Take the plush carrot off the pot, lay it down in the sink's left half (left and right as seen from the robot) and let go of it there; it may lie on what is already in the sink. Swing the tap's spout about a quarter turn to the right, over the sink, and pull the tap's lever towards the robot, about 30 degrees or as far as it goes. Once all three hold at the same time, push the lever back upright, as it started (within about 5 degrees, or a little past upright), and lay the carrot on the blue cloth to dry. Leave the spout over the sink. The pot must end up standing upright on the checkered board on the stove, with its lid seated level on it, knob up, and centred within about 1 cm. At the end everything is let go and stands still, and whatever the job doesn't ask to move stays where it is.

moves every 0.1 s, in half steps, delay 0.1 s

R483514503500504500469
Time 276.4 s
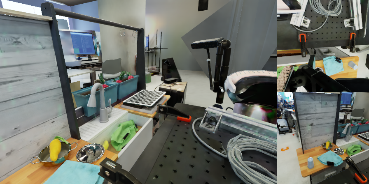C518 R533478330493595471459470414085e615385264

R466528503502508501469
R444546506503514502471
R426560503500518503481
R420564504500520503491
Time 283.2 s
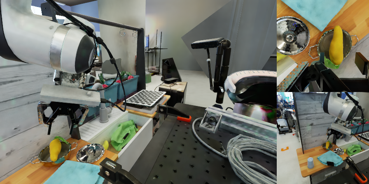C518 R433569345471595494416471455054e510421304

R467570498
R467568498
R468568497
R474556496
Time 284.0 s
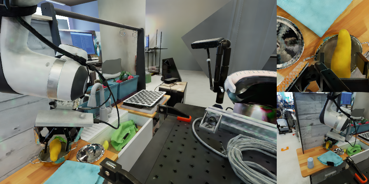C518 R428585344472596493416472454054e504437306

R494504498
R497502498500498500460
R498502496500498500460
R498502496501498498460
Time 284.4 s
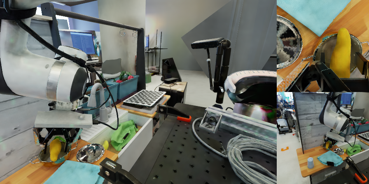C518 R427586345472596493416471454047e504438306

R498502496501498498460
R500502497501498498467
R501502498498500499477
R503502502500500497477
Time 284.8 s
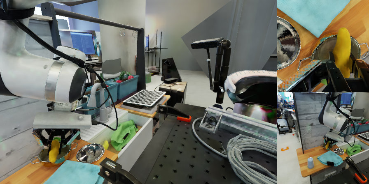C518 R426586344472596493416472454024e504438305

R502500504500500500477
R502500504
hold
hold
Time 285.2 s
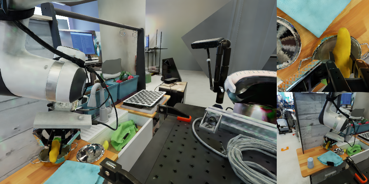C518 R427586344472596492416472454024e504438305

hold
R504478498
R507458497
R518428488
R531400481
R547388470
R557384462
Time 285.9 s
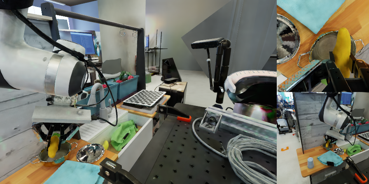C518 R426580344471595493416471454024e505434304

R553412467
R546440474
R536464481
R528480488
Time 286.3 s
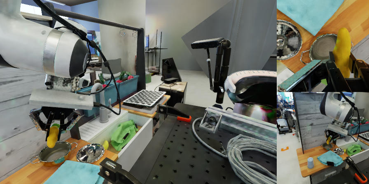C518 R430570341471595492416471454024e509423303

R521484491
R515486493
R506486495
R502490497
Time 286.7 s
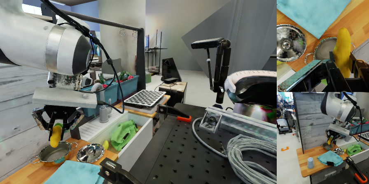C518 R433568340472596492416472454024e510420302

R498494499
hold
R496504502
R496504502
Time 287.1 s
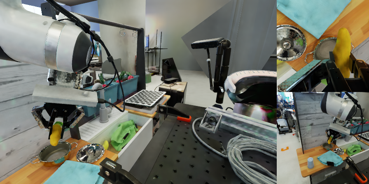C518 R434567339472596493416472454024e510418302

R496504502
R496504502
R496504502
R496504502
R496504502
R496504502
R518508513
R540510527
R565514537
R582516544
R590512546
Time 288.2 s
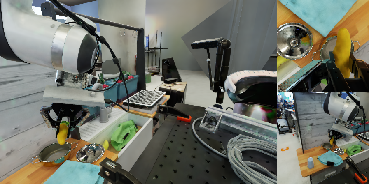C518 R439569343472596493416472454024e511419304

R568504529
R564502527
R563502529
R555500523
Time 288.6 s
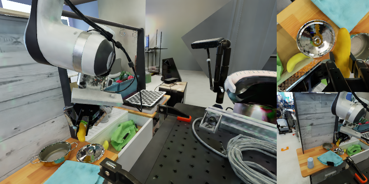C518 R450572351472596493416472454024e514419312

R551500525501486498490
R545502523505474496490
R539504521508460496490
R539508521510450493490
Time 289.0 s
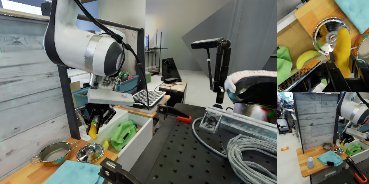C518 R457574356473596493419474448024e517419316

R543514526509446491490
R543520529510444490490
R544526532508442489490
R541530532508442489490
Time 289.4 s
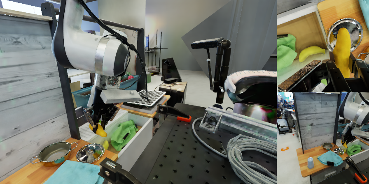C518 R462575360478597494434481427024e517419318

R537532534509442491490
R533532536509442491490
R529536536509444491490
R527538537509444491490
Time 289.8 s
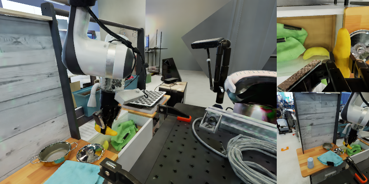C518 R468579364484599495456488411024e517422320

R521542532509442491490
R519544531510442490490
R515558531507458493490
R512572531506472495490
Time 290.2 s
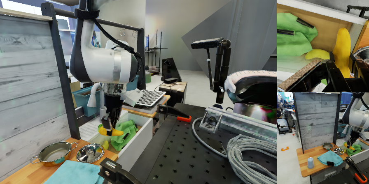C518 R471584368489599496482494402024e517426322

R506590526502484497490
R500598520501490498490
R492596514
R489570512
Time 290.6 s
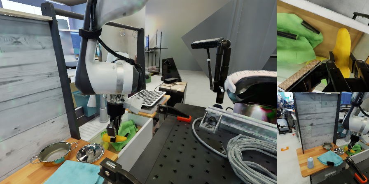C518 R474595370491600496490495401024e515434325

R486560509
R486548509
R486544509
R489540509
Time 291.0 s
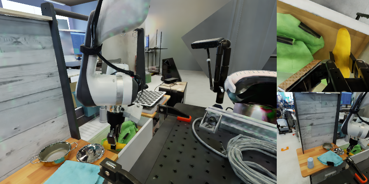C518 R473603371491600496490495401024e514442327

R490538507
R493534507
R493530507
R494528505
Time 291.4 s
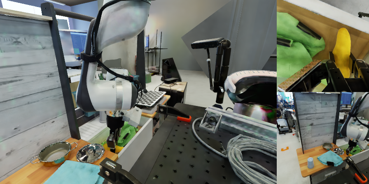C518 R472607371491600496491495401024e514447327

R494524505
R494522505
R494520505
R494516505502500501521
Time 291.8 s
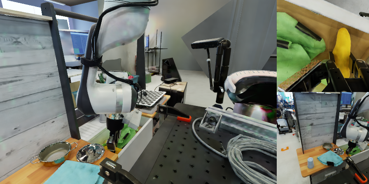C518 R472610371491600496491495401024e513449327

R495512504502500501521
R495510504500500500521
R498508503500500500513
R496506505500500500505
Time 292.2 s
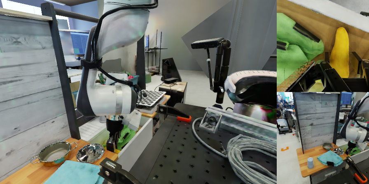C518 R472611371491600497491496400042e513450328

R498506506
R499504504
R500504503
hold
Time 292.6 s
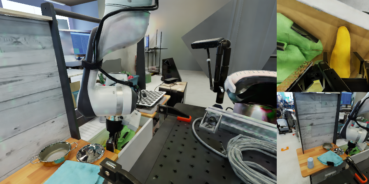C518 R471611371491600497491496400045e514451328

hold
hold
hold
hold
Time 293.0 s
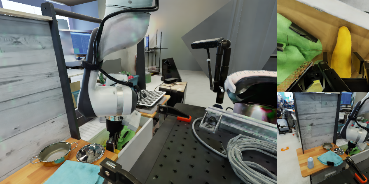C518 R471612372491600497491496400045e514451328

hold
hold
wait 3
R503476500
R506452499
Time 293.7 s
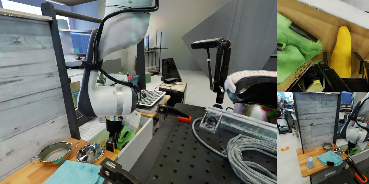C518 R471612372491600497491496400045e514451328

R510408500
R516370499
R519352494
R524350488
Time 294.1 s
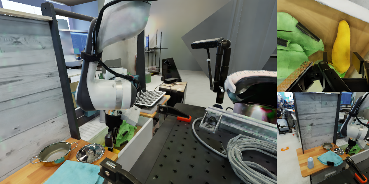C518 R470604373489599498491497400045e515445328

R523374475496512495488
R520400462496526495488
R511424454496540495489
R503438448496548495500
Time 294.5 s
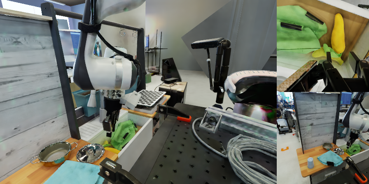C518 R469588373489599500484498401033e516430324

R496444450498552496500
R492446453500554497500
R488446455501556498500
R487448456500556500500
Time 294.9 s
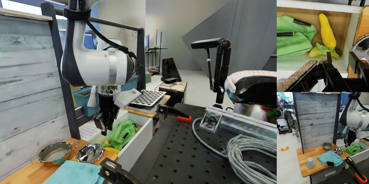C518 R466582367490599503460499408032e513425316

R484450457500556500500
R482454457502556501500
R480460456500556500500
R480466453500556500500
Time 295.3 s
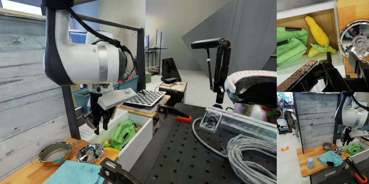C518 R462577362491599507437500423032e510423306

R481470454500558500500
R480476456500558500500
R479482458498558499500
R478490459498556499500
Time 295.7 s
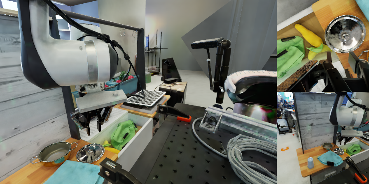C518 R457574356493599512418501443032e507422295

R475496460498556499500
R471502462500556500500
R465504463499556502500
R461508462499556502500
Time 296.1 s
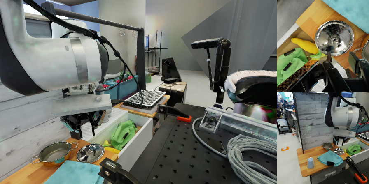C518 R454574350497599515405502468032e505424284

R458508462500556500500
R455508463500556500500
R467506474500540500500
R469506475500538500500
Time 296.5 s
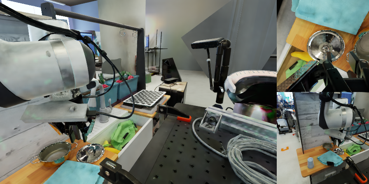C518 R448575345500599516400501494032e503429275

R474504478500536500500
R474502478497536500500
R477500484497526500500
R480500483497522500500
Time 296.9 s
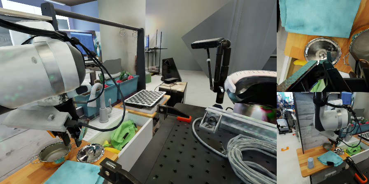C518 R445576342502598518401500511032e502432270

R482500484496520499500
R483498483496520499500
R480498480496520499500
R480498480496520499500
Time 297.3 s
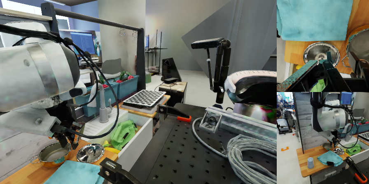C518 R443576340504598518402500520032e502434268

R482498480496518499500
R486498485497512498500
R491496489497508498500
R494496491497504498500
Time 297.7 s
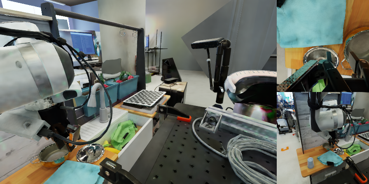C518 R441577339505598518404499528032e502436266

R496494492
R496494492
R496492492
R493494493
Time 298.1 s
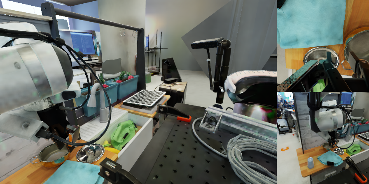C518 R441577339506598518404500528032e502437266

R495496494
R498500496
hold
hold
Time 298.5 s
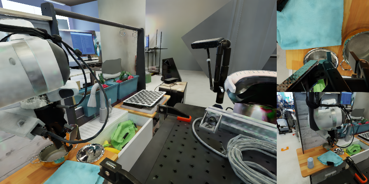C518 R441576338506598517404501529032e502437265

hold
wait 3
R493510507
R488522513
R482540522
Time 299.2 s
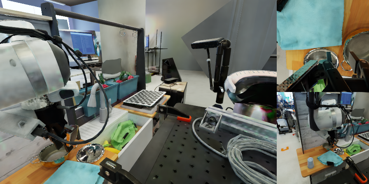C518 R441577338506598517404501529032e502438265

R477556528
R481564526
R486568519
R489558512
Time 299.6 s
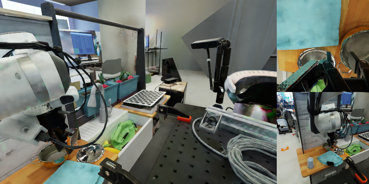C518 R439582342507598518404501528032e500443267

R491548506
R489532502
R488522499
R488514499496504505500
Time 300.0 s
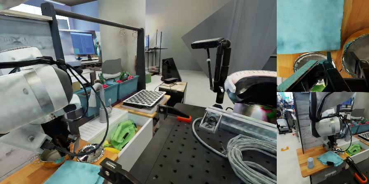C518 R439589343507598518404502528032e499449270

R491510499496504505500
R494508498496504505468
R494506498498502503468
R494506498498502503470
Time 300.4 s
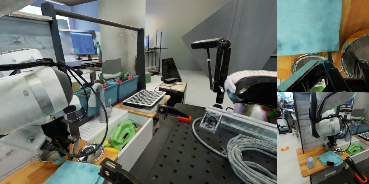C518 R438589343507598517404502528025e499450270

R494506498498502503480
R496506499498502503489
R497506498499502502489
R500506497499502502489
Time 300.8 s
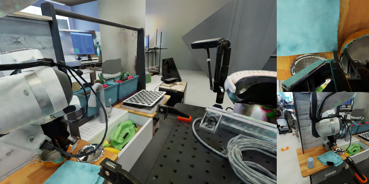C518 R438589343506598517404501529011e499450271

R501506496
R502506494
R504504495
R505504494
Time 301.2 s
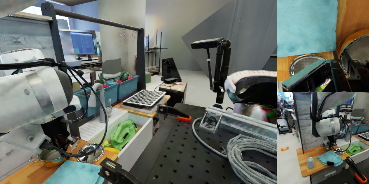C518 R437589344505599516405500530011e499449272

R505482494
R505460494
R519432487
R538406481
R560396472
R576394466
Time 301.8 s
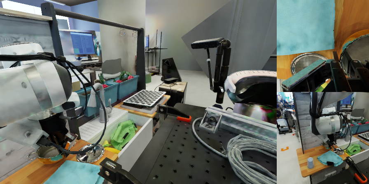C518 R437585343504599515405499531011e499445271

R570418472502496497490
R557440482504496495490
R543460492504496495490
R532470501504496495490
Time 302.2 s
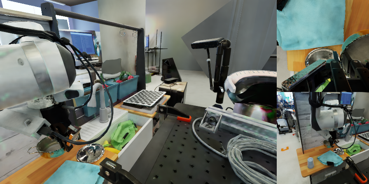C518 R443577338504599515405499531011e502435268

R525474506504496495490
R521474508502494497490
R516474505
R510480500
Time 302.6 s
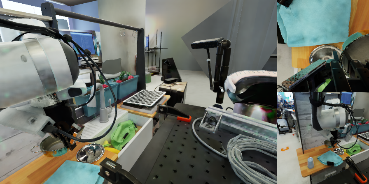C518 R445575339505599516405500530011e503433267

R504488498
R501496498
hold
R499504502
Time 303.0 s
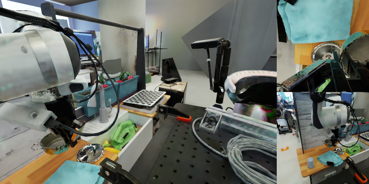C518 R447573338505599516404501529011e504430266

R498504503
R496504502
R496504502
R496504502
R496504502
R496504502
R496504502
R514502518
R533502533
R557500551501498498490
R573498560
R580494560
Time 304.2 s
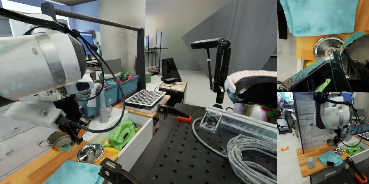C518 R451573344506598517404501528011e503430268

R581490556496498502490
R576486548492498504490
R574484544492498504490
R554484524493500507490
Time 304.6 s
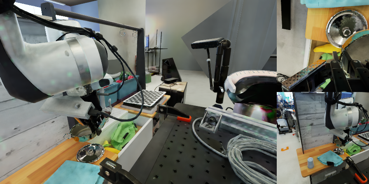C518 R463573355509598519404503526011e503429274

R549484528493500507490
R548486532494498505490
R556486543494498505490
R544488534494500505490
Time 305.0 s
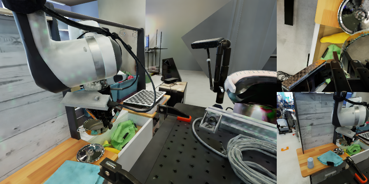C518 R471572363509598518403504525011e504426281

R542488541494500505490
R540488547495500506490
R543486556495498506490
R532488541495500506490
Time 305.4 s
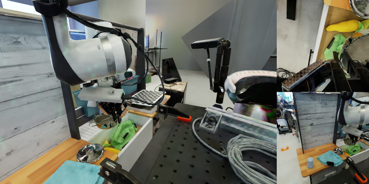C518 R479571372509598517403505523011e505424288

R530488547495500506490
R528488553495498506490
R527488564496498505490
R520492551496498505490
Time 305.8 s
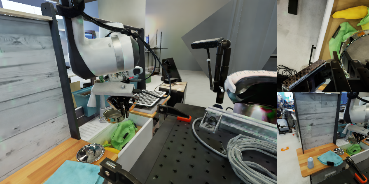C518 R486570381509598517403505522011e506424295

R521492557496498505490
R523494561496498505490
R526494570495496504490
R519498556495498504490
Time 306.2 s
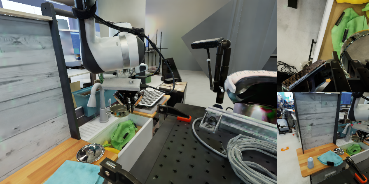C518 R491568391508598518402504521011e508424302

R521500560493498503490
R524502562494498501490
R527502572494496501490
R521506557494496501490
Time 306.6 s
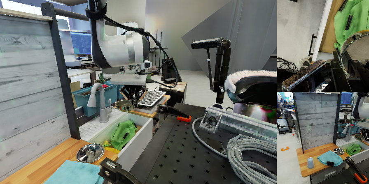C518 R495567401507598517402504520011e510424309

R524508562494496501490
R525508568494496501490
R528508577496496499490
R523510561
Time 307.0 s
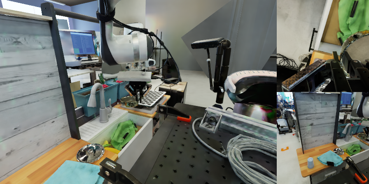C518 R500566411507598517402504518011e513425316

R523510566
R526510570496496499490
R529510580494496498490
R522512565496496499490
